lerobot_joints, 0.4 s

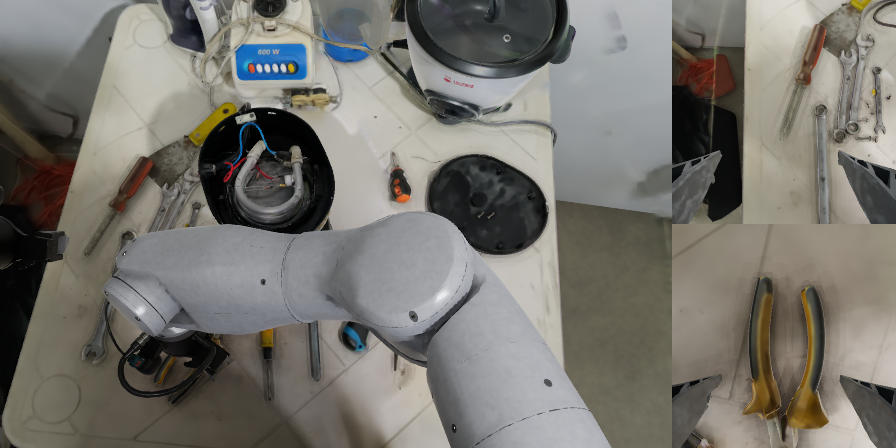R joints -22 -111 -32 -59 15 19 55, 222 205 45, -13 6 -99, 50 87 -1, 82. L joints 92 12 -48 -111 -103 18 13, 330 421 151, 42 0 -91, 0 -100 0, 82. Camera 102 -21 909, 37 4 -93, 12 -99 0
{"right_j1.pos": -22.2, "right_j2.pos": -111.0, "right_j3.pos": -31.6, "right_j4.pos": -59.4, "right_j5.pos": 14.9, "right_j6.pos": 19.4, "right_j7.pos": 54.8, "right_grip.pos": 99, "left_j1.pos": 92.3, "left_j2.pos": 11.6, "left_j3.pos": -48.4, "left_j4.pos": -110.6, "left_j5.pos": -102.7, "left_j6.pos": 18.5, "left_j7.pos": 12.9, "left_grip.pos": 99}

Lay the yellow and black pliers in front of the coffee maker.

{"right_j1.pos": -14.5, "right_j2.pos": -106.8, "right_j3.pos": -24.1, "right_j4.pos": -70.4, "right_j5.pos": 14.4, "right_j6.pos": 24.8, "right_j7.pos": 60.1, "right_grip.pos": 99, "left_j1.pos": 92.3, "left_j2.pos": 11.6, "left_j3.pos": -48.4, "left_j4.pos": -110.6, "left_j5.pos": -102.7, "left_j6.pos": 18.5, "left_j7.pos": 12.9, "left_grip.pos": 100}
